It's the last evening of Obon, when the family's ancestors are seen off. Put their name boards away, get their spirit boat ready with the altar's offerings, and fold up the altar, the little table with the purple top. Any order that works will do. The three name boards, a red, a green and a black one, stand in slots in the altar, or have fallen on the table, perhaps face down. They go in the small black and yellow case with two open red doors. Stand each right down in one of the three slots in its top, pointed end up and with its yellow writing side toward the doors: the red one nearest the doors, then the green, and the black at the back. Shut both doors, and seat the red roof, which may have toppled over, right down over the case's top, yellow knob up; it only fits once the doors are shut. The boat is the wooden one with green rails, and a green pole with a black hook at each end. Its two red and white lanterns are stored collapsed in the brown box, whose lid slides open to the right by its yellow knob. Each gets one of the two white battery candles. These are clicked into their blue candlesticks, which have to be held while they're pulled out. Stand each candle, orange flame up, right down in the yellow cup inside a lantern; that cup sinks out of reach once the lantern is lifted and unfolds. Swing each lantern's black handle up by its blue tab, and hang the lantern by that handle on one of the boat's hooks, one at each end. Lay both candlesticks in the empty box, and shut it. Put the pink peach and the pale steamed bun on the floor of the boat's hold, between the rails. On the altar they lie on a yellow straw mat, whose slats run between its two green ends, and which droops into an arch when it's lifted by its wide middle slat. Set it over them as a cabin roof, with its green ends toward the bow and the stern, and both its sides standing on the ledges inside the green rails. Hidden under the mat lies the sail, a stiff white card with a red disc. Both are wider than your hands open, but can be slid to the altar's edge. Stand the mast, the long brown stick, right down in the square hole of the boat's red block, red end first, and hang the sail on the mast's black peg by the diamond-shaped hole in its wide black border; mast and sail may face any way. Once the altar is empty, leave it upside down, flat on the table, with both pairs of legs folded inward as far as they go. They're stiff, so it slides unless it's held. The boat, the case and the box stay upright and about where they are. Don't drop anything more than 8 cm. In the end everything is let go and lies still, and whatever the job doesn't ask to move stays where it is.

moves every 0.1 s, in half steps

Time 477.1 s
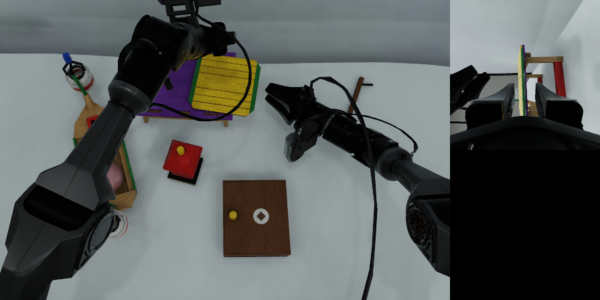C568 R522676348420510559509599495025 L491655365523576561403523508056

R482500501500496506500
R488500499
R492500498
R492500498
R494498498
R494498498
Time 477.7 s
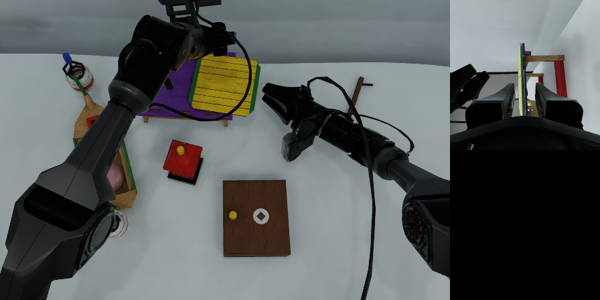C568 R521677348419509558508600496025 L491655365523576561403523508056

R494498498
R496498498
hold
hold
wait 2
R493502510498500498500
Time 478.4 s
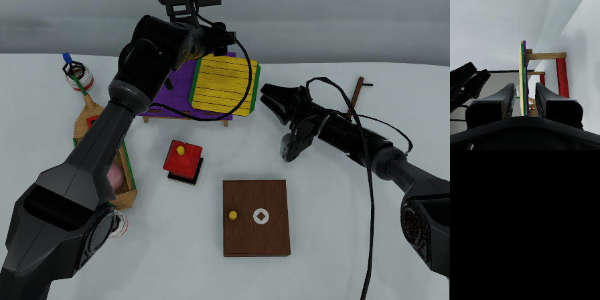C568 R520676348418508557507600496025 L491655365523576561403523508056

R485506519
R483508521
R483512517
R485514513498502494500
R485512513498502494500
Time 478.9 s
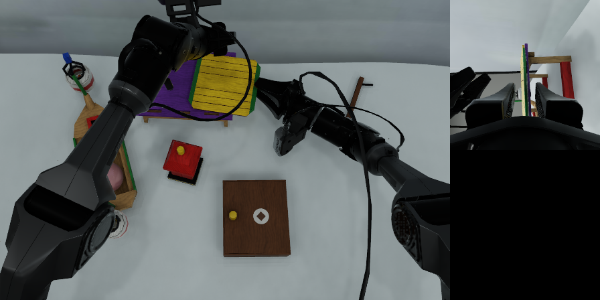C568 R517676351418507557505600496025 L491655365523576561403523508056

R485512513498502494500
R487510513
R492508508
R498506504500500496500
R500506500500500498476
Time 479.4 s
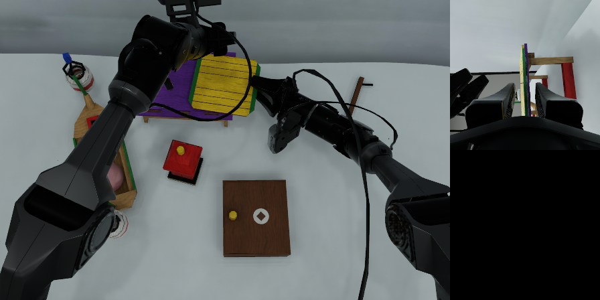C568 R515676352418508557506600495019 L491655365523576561403523508056

R500504500500498498476
R500504500500498498488
R502508500
R502512498
R502512498
R502512498
R502512498
R502510498
R502510500
R502510500
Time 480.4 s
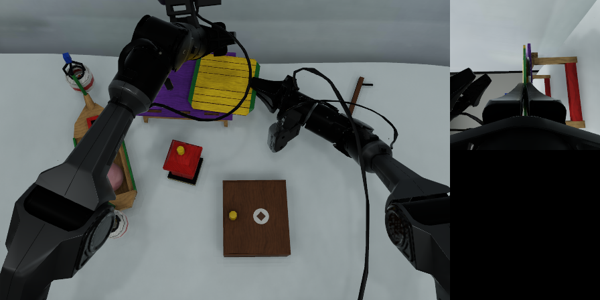C568 R514675353418506556505600496003 L491655365523576561403523508056

R502508500
R502508500
R502508500
R502508500
R502508500
R500508500
R500508500
R502506500
R502506500
R502506500
R500504500
R500504500
hold
L484476507504494496500
L467452514507488490500
L459440516507486490500
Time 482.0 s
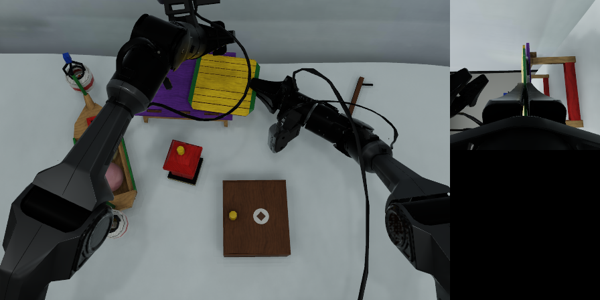C568 R514676352418507556506600496003 L490653365523575561403524506056

L444428509503478482500
L434428495495472476500
L445444489493474478500
R502472500500502498498 L457462478487476479509
R504442502 L462480470481478477509
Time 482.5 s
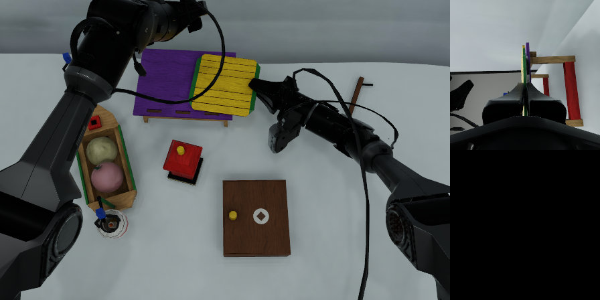C568 R514676352418508556506600496003 L480641365521573564406534492060

R504426502 L470490463479480479505
R502404504 L466490458477478475507
R498386502504500504498 L462488452475474473506
R496390504506500508498 L468488462481478477500
R490378501510498509498 L466488458479476475507
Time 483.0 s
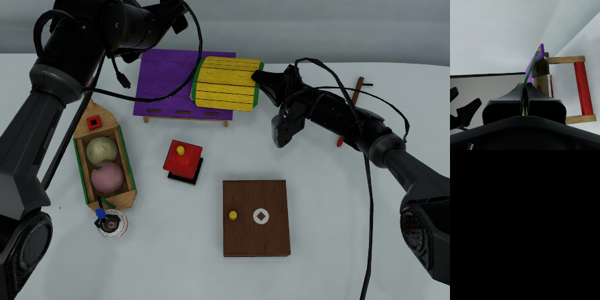C568 R515668352420515558513599492003 L474640357524579556415545473070

R484374495510496507498 L463488450477474473507
R461382480516494503498 L465490446475474471510
R436390469520492499499 L467490448477474473507
R420400460524492495498 L470490453479476475500
R416410456526494495498 L472492453481476477506
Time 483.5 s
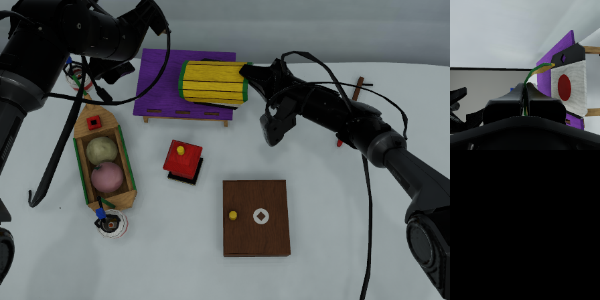C568 R508657347419518556520598498003 L468637347528583548429552452084

R418412456528496495498 L472494453481476477506
R420412458528498495498 L472494453481476477500
R443418473522498501498 L480494467487482483500
R444420469522500501498 L484498467487482483507
R440422461524502501498 L482502463485480483506
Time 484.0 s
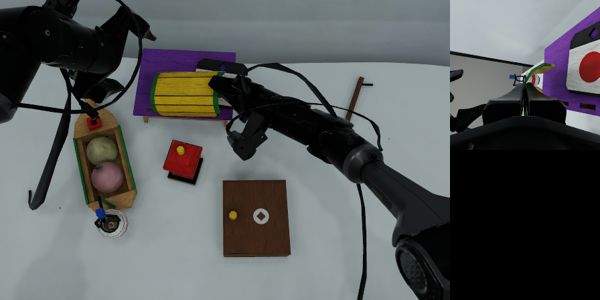C568 R495653339421521557532595508003 L463637340532584544443554438092

R436424455526504499498 L482504457481478479500
R427424444528500497498 L482504457481476477506
R429424440526500495498 L482504455481476477506
R435426439526500493498 L484506455481476479500
R441428437526500493498 L485508451477474477500
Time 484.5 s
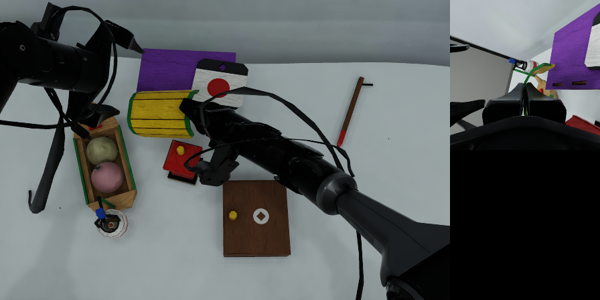C568 R482651326424526559545587519003 L460638331536585538459551425098

R449430438524498495498 L487508451477472475500
R460432452522498499498 L490508456479476479500
R475434477516500507498 L494512458477474479500
R486434495513502511498 L496516458477474479500
R492434504511502515498 L498516462479476481500
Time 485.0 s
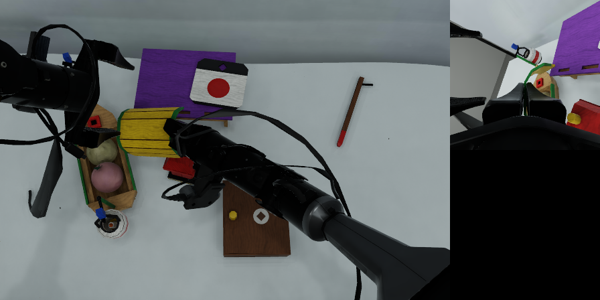C568 R477651318425529560552581526003 L459640324541585533479544413098

R492432504509500516498 L505518474485482485500
R490432504509500518498 L507516486489488489500
R490432504509500518498 L508514494494490490500
R490440504509500516498 L506514498496490492500
R490454503507500514498 L506518498494490492500
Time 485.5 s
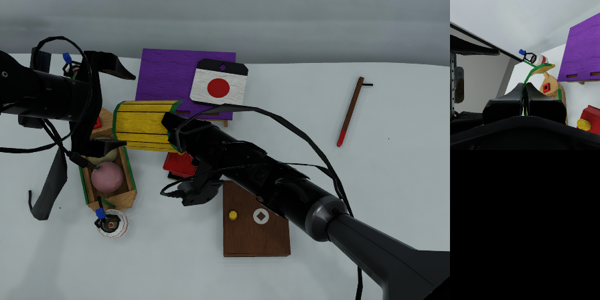C568 R477645319424524561549583528003 L460643321544584530487540409098

R492472500504500508498 L508522498494490494500
R496488500 L510522496494492494500
L508522496494494496500
L504518496494494496500
L502514498496496496500
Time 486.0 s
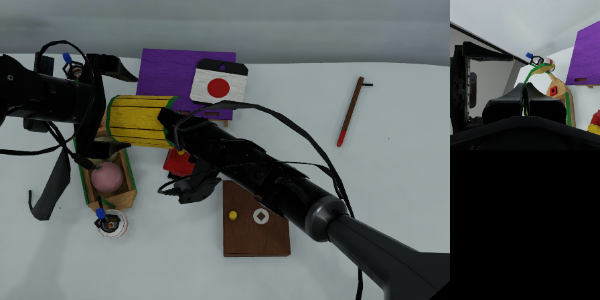C568 R476643319424522561547584529003 L461644321545584530489539408098

L502512498496496496500
L502512498496496498500
L500512498
L500510498
L500506498
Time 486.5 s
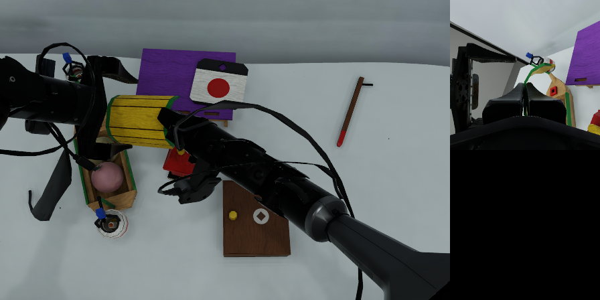C568 R476643319424522561547584529003 L461645321545584530491537408098

hold
hold
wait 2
L508516504
L516528507502502500500
L520534507
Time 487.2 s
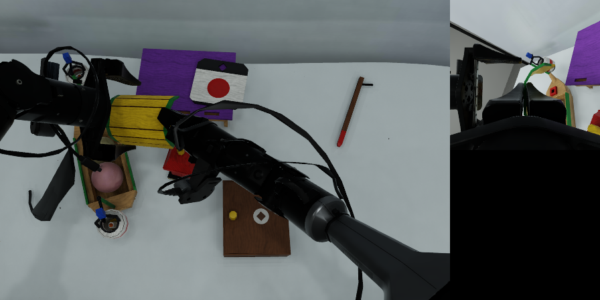C568 R476643319424521561547584529003 L463648321545584530492537408098

L514524505
L512518505
L510516505
L510516505
L510516503500504500500
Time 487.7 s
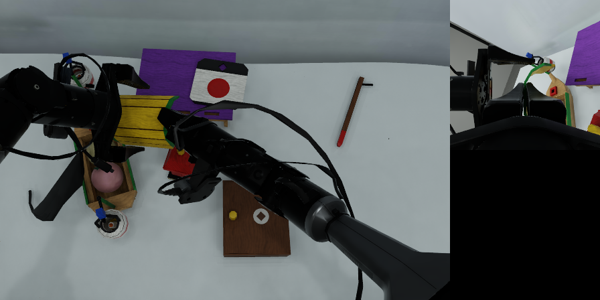C568 R476643319424521561547584529003 L465652322545584530492537408098

L510516503
L510514503
L510512505
L508506504
L504502504
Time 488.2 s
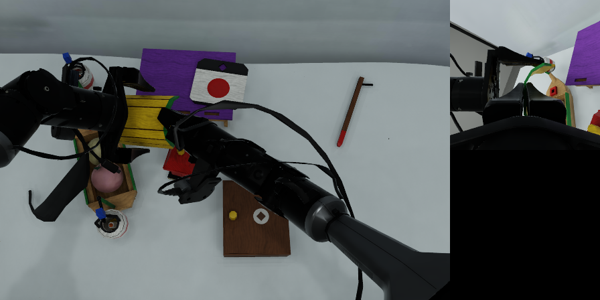C568 R476643319424521561547584529003 L466655323545584529491537407098

L502498502502502500495
L502498502502500500495
L502498502502500500495
L500498500500500500495
L502498498500502500495
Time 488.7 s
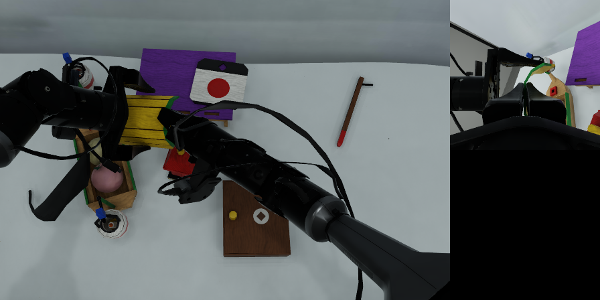C568 R476643319424521561547584529003 L467655323545584530492537408091

L500500498500502500495
L500500498500502500495
L500498498500500500495
L500500498500500500495
L500500498500500500495
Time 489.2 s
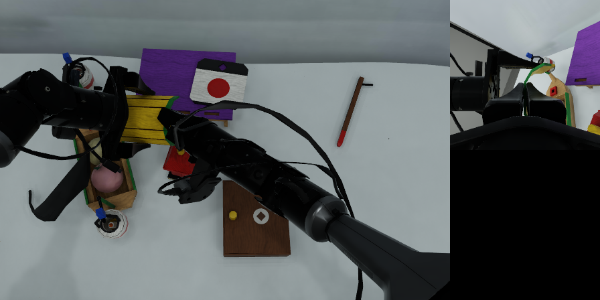C568 R476643319424521561547584529003 L467655323545584530491537408083

L500500500500500500495
L500498500500500500495
L500498500500500500495
L500498500500500500495
R500500500500500500518 L500498500500500500508
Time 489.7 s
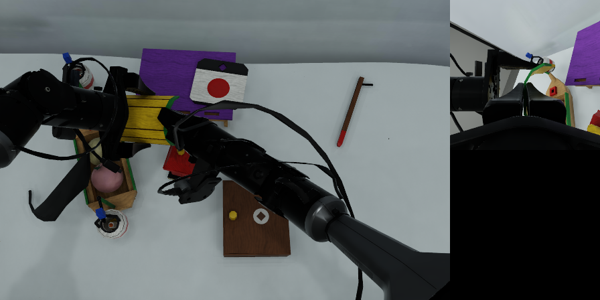C568 R476643319424522561547583529005 L467655323546584530491537408082

R500500500500498502518
R500500500500498502513
hold
hold
hold
